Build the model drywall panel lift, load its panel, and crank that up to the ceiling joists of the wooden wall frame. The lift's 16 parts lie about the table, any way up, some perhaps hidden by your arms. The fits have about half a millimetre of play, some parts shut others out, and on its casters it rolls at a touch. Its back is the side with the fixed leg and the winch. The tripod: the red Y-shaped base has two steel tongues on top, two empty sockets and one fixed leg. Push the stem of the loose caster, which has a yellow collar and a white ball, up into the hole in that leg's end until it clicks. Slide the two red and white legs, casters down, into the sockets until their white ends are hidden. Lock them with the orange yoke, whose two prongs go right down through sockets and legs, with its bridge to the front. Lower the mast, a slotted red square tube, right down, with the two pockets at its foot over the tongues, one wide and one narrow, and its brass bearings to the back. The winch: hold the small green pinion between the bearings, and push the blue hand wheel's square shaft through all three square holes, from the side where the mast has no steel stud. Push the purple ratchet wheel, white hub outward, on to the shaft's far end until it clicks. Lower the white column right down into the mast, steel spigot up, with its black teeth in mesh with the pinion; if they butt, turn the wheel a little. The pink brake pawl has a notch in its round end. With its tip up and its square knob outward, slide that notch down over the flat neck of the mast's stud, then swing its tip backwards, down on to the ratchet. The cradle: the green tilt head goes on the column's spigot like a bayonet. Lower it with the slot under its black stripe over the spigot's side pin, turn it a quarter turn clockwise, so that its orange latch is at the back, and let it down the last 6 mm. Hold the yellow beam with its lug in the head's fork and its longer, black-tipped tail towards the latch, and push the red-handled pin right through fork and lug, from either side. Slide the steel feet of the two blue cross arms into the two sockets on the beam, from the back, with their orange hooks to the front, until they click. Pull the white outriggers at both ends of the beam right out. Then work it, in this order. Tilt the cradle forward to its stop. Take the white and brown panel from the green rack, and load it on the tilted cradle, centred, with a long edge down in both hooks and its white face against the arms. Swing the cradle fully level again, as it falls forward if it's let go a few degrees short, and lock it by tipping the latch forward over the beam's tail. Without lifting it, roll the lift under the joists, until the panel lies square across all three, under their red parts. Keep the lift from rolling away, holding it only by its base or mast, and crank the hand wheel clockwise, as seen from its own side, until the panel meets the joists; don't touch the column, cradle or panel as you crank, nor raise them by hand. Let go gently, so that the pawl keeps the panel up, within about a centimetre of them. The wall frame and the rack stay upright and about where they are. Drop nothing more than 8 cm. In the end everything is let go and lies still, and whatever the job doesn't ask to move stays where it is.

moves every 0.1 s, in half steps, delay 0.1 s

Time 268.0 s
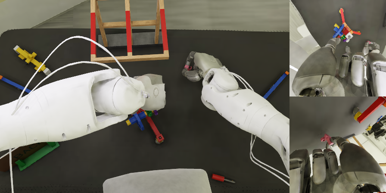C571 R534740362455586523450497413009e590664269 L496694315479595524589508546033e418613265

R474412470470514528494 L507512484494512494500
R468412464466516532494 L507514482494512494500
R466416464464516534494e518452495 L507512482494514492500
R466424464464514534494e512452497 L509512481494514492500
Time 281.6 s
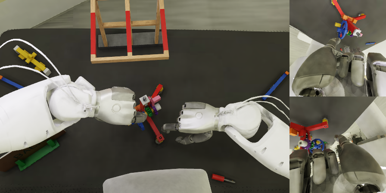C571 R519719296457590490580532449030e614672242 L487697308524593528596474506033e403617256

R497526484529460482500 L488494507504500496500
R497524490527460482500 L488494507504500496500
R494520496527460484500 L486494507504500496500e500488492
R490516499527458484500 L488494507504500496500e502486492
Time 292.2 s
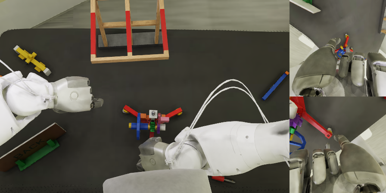C571 R504731280499597526600503493030e577621271 L453701318501595531594488532033e399612246

R510496497 L412550527503470518500
R510498497500500504500 L411550521505472512500
R510498497 L409548516507472510500
R510500499500498504500 L403542510508474506505
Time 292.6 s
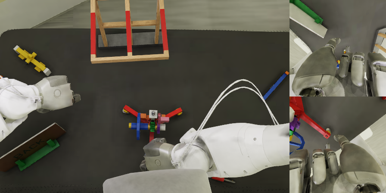C571 R506730279496597525600506493030e581620270 L433712323483593533585498552033e396615245

R508500498498498504500 L402538504508476502505
R508500498 L400532496508476500500
R508502498498500504500 L399526488506478498500
R508502496 L399522484504480496500
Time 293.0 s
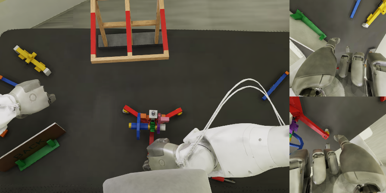C571 R508730279494597524599508493030e583620269 L411719324474591534574496567036e391620241

R508500496498498502500 L399522480502480494500
R508498498 L401524476500480494500e489514483
R508500498500498502500 L401526474496482494500e493514492
R508500496 L403528474494484494500
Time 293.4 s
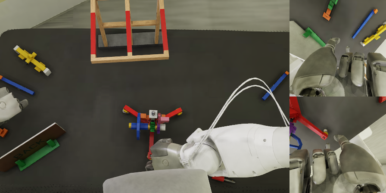C571 R510730278492597523599510494030e585621269 L389724319473591531563493577036e387626235

R508498496500498502500 L404536470492482494500
R506496498 L406542468488482493500
R506496496502498502500 L410546468486482493500
R504498498 L453526481492490498500
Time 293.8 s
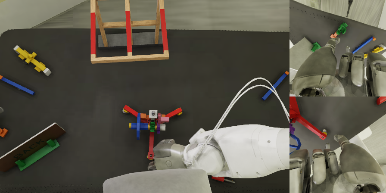C571 R512730277490597523599511496030e586620268 L367732313474594521552495586036e385632235

Re494494500 L492508494
Re492494502
hold
hold
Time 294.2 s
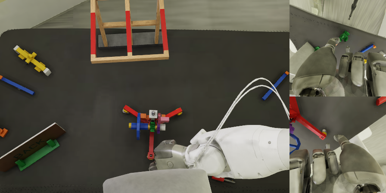C571 R512730277490597523599511496030e586620268 L364735311474595518550497587036e385635237

hold
L498506502
L496514502
L496516502
L496516502498500500500
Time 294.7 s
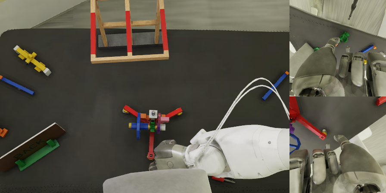C571 R512730277490597523599512496030e586620268 L363736312474595518549497587036e386636238

L498514502
L498512500498500502500
L498510502
L498510502
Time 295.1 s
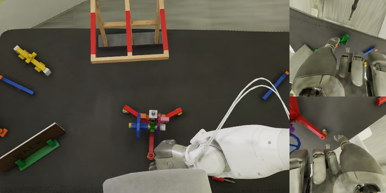C571 R512730277490597523599512496030e586619268 L363739312474595517549498587036e387637241

L498510500
L498508500
L498506502498500500500
L498506502
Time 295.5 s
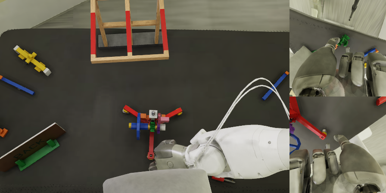C571 R512730277490597523599512496030e586619268 L362741312473595517549499587037e387638242

L498508500
L498508500
L500508500
L500508502
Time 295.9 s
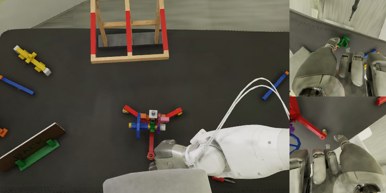C571 R512730277490597523599512496030e586619268 L362742312473595516549499587037e388640244

L498506502
L498506500
L498508500
L500506500
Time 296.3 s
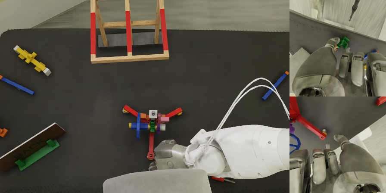C571 R512730277490597523599512496030e586619268 L361744313473595516549499587037e388641245

L500502500498500500485
L500500500498500500485
L500500500500500500495
hold
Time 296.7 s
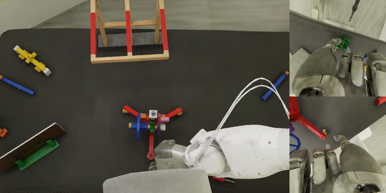C571 R512730277490597523599512496030e586619268 L361744313474595515549500587025e389642246

hold
hold
L500500500500500500477
L500500500500500500477
L500500500500500500479
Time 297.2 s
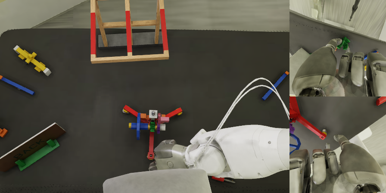C571 R512730277490597523599512496030e586619268 L361744313474595515549500587024e389641245

L500500500500500500479
L500500500500500500479
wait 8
R506498500500502502500 L508478500502500504490
R512496503498504502500 L518454503506500506490
R525492510496510504500 L537450514508498504490
R539490514494516508500 L557458519506496504490
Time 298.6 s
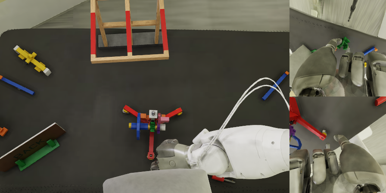C571 R514729278489597523599513493030e589619266 L365739313471594517549499587024e387636241

R553486517491522511500 L577464525
R559482520491526511500 L590468530502496500490
R557478523491528513500 L592468532500494498490
R555478525491528515500 L592466530498494496490
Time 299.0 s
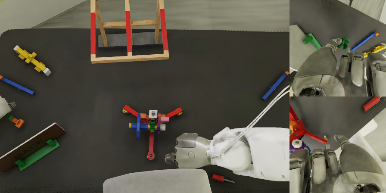C571 R525726282485597519595520475030e600619258 L382731319469593518546498589024e388628239

R544476529493530518500 L590462528495492488490
R534472530495532520500 L588458527491490481490
R522466537497532520500 L585450517490490473490
R511462545497532520500 L582444509488488467490
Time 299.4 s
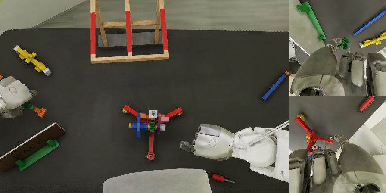C571 R534720289476595519583530453030e610620249 L402722324479597511540498592024e390623241

R505460554495532516500 L576438495488488465490
R498460560495532512500 L573434482488488465490
R498462560496530508500 L574436476490488469490
R502464562494528506500 L576440471494490474490
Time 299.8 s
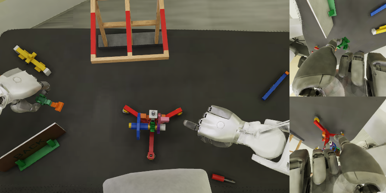C571 R535711301470593522565537433030e612620245 L419709322504600501531497595024e388622236

R502466562494526506500 L580446471495492480490
R502470560494526504500 L584448473497492484490
R500474558492526502500 L588456473497492486490e484526473
R498476558494526502500 L590462473497492488490e487530485
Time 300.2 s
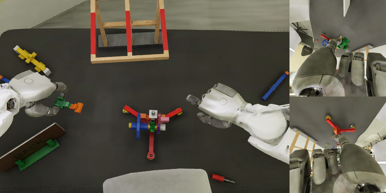C571 R535704315472593524548535419030e611618247 L437697316519598499524497597024e386622229

R495478556496524504500 L594472478498490492490
R493482554494524504500 L595478480498490494490
R487486551496524506500 L597486484498492496490e516486539
R481490551498522506500 L599492488498492498490e523484551
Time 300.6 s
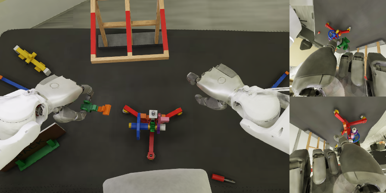C571 R534699327474593525530533410030e607617251 L458691311526597499517497599024e387622231

R475494549498522506500 L601502490496490498490
R471496544500522508500 L603508494498490500490
R466498540499520510500 L602514496498490500490
R464500540499520510500 L602518498498490500490
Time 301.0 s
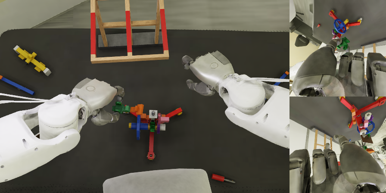C571 R529697338473592529512533406030e601619258 L481691310527596500508498600024e397616246

R460500540501518510500 L602522500498490502490
R458502537501518512500 L602524502496490504490e614466575
R475504521500510506500 L558514502498494502490e574472539
R494502504 L514504499
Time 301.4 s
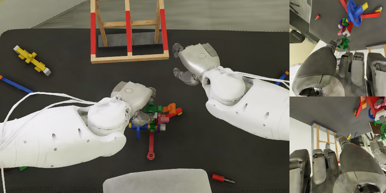C571 R521697346470589534496534406030e594622264 L501695310526596500501500600024e415610261

hold
hold
hold
L498504502
L498506502500502502490
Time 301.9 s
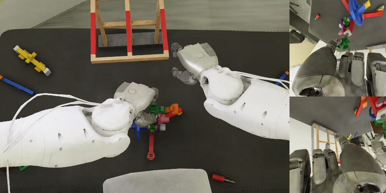C571 R521697347470589534496534406030e594622265 L502696310526596500500500600024e417609262

L498506502e524474497
L498508502e532468496
L500506502
L500506500
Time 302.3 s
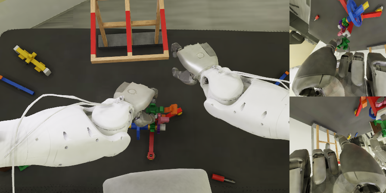C571 R521697347470589533496534406030e594622265 L501697311525597500501500600024e421605262

L500506500e526478498
L500506500e534472496
L500506500
L500506500
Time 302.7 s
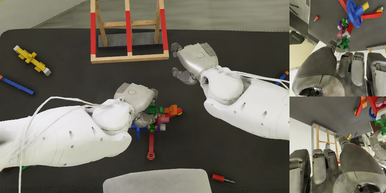C571 R521697347470589533496534406030e594622265 L501698311525597500501500600024e425602261

L500506502e524486499
L500506502e530480496
hold
hold
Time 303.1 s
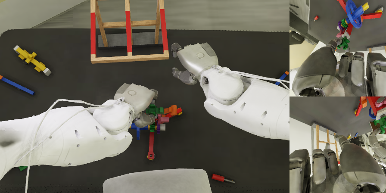C571 R521697347470589533496534406030e594622265 L501700311525597500502500600024e429600261

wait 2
L500502500
L500506500
L500508500
L500506500e524488499
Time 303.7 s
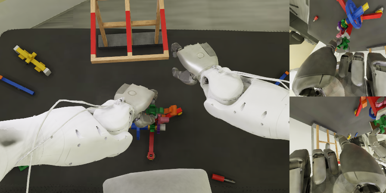C571 R521697347470589533496534406030e594622265 L501700311525597500501500600024e430600262

Le522486497
hold
hold
hold
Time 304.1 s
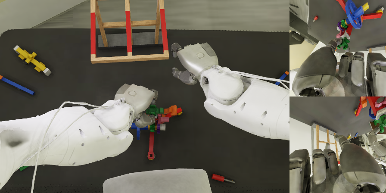C571 R521697347470589533496534406030e594622265 L501701311526597500501500600024e432599261

hold
hold
L500500498
L500498498
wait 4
L500498502502518500490
L500500502502532500490
L500500504500534498490
L500500502500536498490
L500500502500536500490
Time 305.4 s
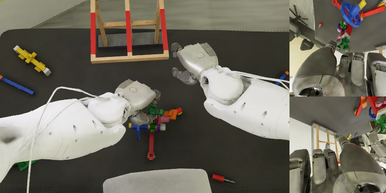C571 R521697347470589533496534406030e594622265 L502701311525597495524499597024e431599261

L500500502500534500490
L500500502500534500490
L500500502500536500490
L502500502500536500490
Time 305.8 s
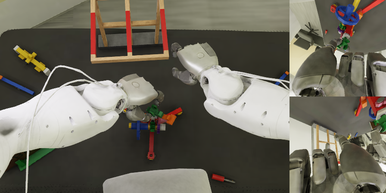C571 R521697347470589533496534406030e594622265 L502701311523597488550499587024e430602263

L502500502500534500490
L502500502500534500490
L502502500500536500490
L500500500500536500490
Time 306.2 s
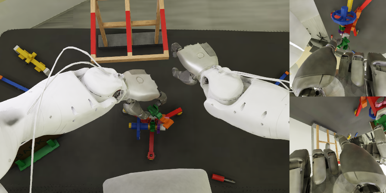C571 R521697347470589533496534406030e594622265 L502701312519597483571499570024e431605266

L500500502500536500490e495530520
L502502502500536500490e493536522
L502502500498534498490
L502500500500518500490
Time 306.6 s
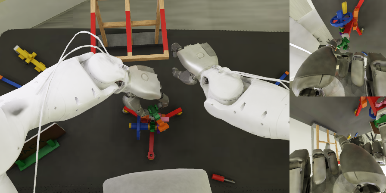C571 R521697347470589533496534406030e594622265 L502701312514597478588498548024e432610270

hold
hold
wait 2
L500500500500502500514
hold
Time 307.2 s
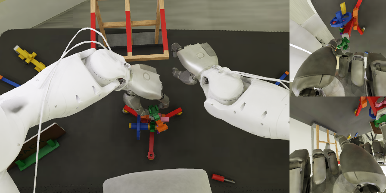C571 R521697347470589533496534406030e594622265 L502701312513597477590499544024e431613271

hold
L500500500500500500492
L500500500500500500490
hold
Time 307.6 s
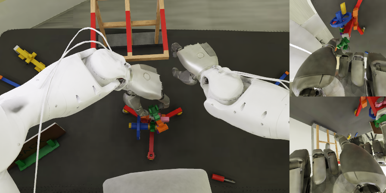C571 R521697347470589533496534406030e594622265 L502701312513597477590499543030e431613271

hold
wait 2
L500500500500500500510
L500500500500500500510
hold
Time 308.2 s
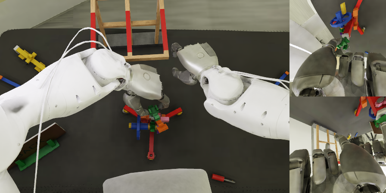C571 R521697347470589533496534406030e594622265 L502701312513597477590499543027e431613271

hold
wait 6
L500500500514500507500
L500500500527500512500
L500496500529498514500
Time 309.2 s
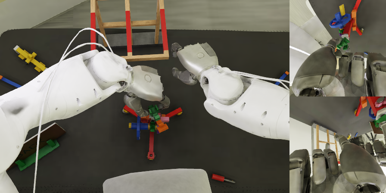C571 R521697347470589533496534406030e594622265 L502701312509598484590498543030e431610270

L500498500529498514500
L502498500531500514500e505472480
L500498498531500516500e507472480
L500498498531500516500
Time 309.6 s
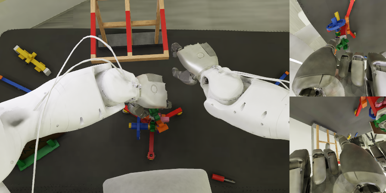C571 R521697347470589533496534406030e594622265 L503700312498600508590498544030e434603265

L500498500531500514500
L500498500529498514500
L500500500529498516500
L500500500531500516500
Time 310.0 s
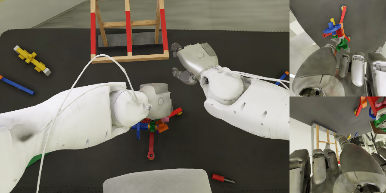C571 R521697347470589533496534406030e594622265 L503700312487594531590498544030e438597261

L500498498531500514500
L500500498518500507492
L500500500504500502492e494504504
Le490506503
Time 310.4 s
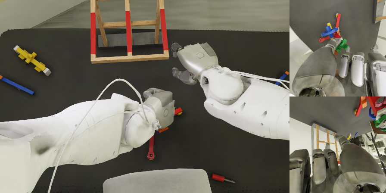C571 R521697347470589533496534406030e594622265 L503700312480587546590498544029e444594259

hold
hold
hold
L500500500500500500476
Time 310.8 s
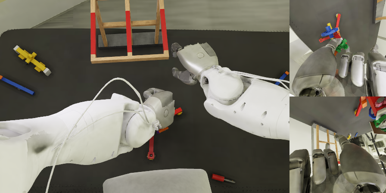C571 R521697347470589533496534406030e594622265 L503700312480586546590498544026e443594260

L500500500500500500476
L500500500500500500479
L500500500500500500479
L500500500500500500479
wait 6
L500500500500516500490
L500500502500530500490
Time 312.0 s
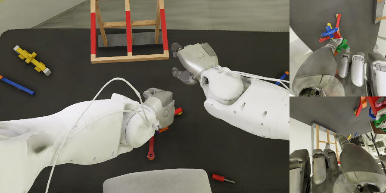C571 R521697347470589533496534406030e594622265 L503700312481586547591498541024e442594260

L500500502500532500490
L500500500500532500490
L500500500498532500490e478512507
L500500500498532500490e475514509
